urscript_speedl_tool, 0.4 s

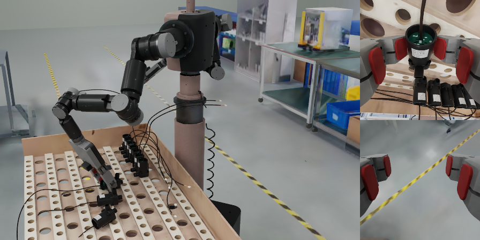R -286 703 2540, -70 65 29, 38 -1 93, 106. L -305 865 1553, 34 90 28, -65 0 76, 40. Base. Camera 896, 0 34 94, 100 0 0

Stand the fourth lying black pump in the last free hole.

speedl(in_tool([0.000, 0.000, 0.000, 0.00, 0.00, 0.00]), a=5) # right
rq_move(0) # right
speedl(in_tool([-0.031, 0.000, -0.042, 0.00, -0.02, 0.00]), a=5) # left
rq_move(159) # left
set_base([0.000, 0.000, 0.000])
